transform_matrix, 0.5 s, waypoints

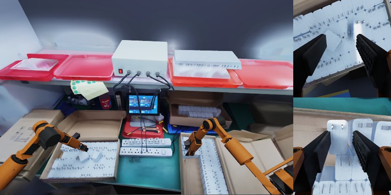R 488 -265 70, 6 11 -99, 100 -6 6, 34. L 442 369 208, 24 -10 -97, -35 -94 1, 46. Base. Camera 53 0 961, 73 0 -68, 0 -100 0
right matrix: 0.049 0.997 0.064 0.488 0.993 -0.055 0.107 -0.265 0.110 0.058 -0.992 0.070; gripper: 0.034
left matrix: 0.906 -0.349 0.238 0.442 -0.336 -0.937 -0.096 0.369 0.257 0.007 -0.966 0.208; gripper: 0.046
base: 0.000 0.000 0.000

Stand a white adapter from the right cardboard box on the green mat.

right matrix: 0.049 0.997 0.065 0.479 0.993 -0.056 0.106 -0.264 0.110 0.059 -0.992 0.069; gripper: 0.033
left matrix: 0.907 -0.348 0.237 0.442 -0.335 -0.937 -0.096 0.369 0.255 0.007 -0.967 0.208; gripper: 0.048
